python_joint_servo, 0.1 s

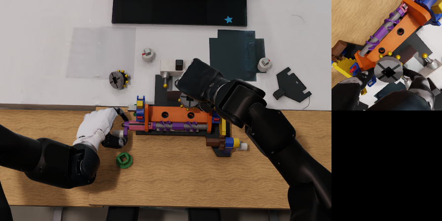R joints -63 -21 40 16 -47 -16 51, 519 -30 130, 3 1 -100, 66 75 3, 43, tips 11 88 164, 11 151 178, -5 100 117, -19 108 113, -38 117 111. L joints -84 40 -124 -17 -80 13 63, 452 122 53, 8 -57 -82, 99 10 2, 37, tips 10 99 159, 11 160 162, 26 112 111, 34 109 111, 57 108 108. Camera 119 -9 1117, 35 3 -94, 10 -100 0
right.servo_j([-1.107, -0.363, 0.706, 0.276, -0.817, -0.288, 0.886])
right.gripper.move(0.043)
right.move_thumb(0.011, 0.088, 0.164)
right.move_index(0.011, 0.151, 0.178)
right.move_middle(-0.005, 0.100, 0.117)
right.move_ring(-0.019, 0.108, 0.113)
right.move_little(-0.038, 0.117, 0.111)
left.servo_j([-1.470, 0.692, -2.166, -0.296, -1.390, 0.231, 1.093])
left.gripper.move(0.037)
left.move_thumb(0.010, 0.099, 0.159)
left.move_index(0.011, 0.160, 0.162)
left.move_middle(0.026, 0.112, 0.111)
left.move_ring(0.034, 0.109, 0.111)
left.move_little(0.057, 0.108, 0.108)

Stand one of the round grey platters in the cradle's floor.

right.servo_j([-1.119, -0.380, 0.861, 0.234, -0.846, -0.279, 0.877])
right.gripper.move(0.026)
right.move_thumb(0.011, 0.087, 0.164)
right.move_middle(-0.005, 0.101, 0.117)
left.gripper.move(0.021)
left.move_thumb(0.010, 0.098, 0.159)
left.move_index(0.011, 0.161, 0.162)
left.move_middle(0.026, 0.113, 0.111)
